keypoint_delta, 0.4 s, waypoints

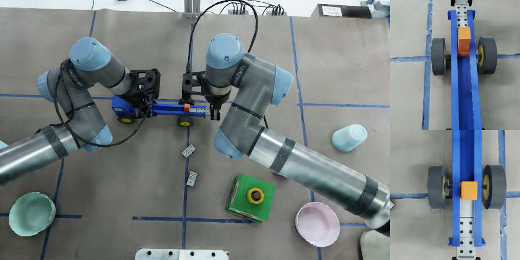R 71 753 346, 1 100 0, 5 0 100, 22. L -129 765 357, 35 94 0, -4 1 -100, 33. Camera 807, 1 94 35, 100 -1 0

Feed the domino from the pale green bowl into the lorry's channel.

R494500501501500522499500479 L500500500501500533499500467
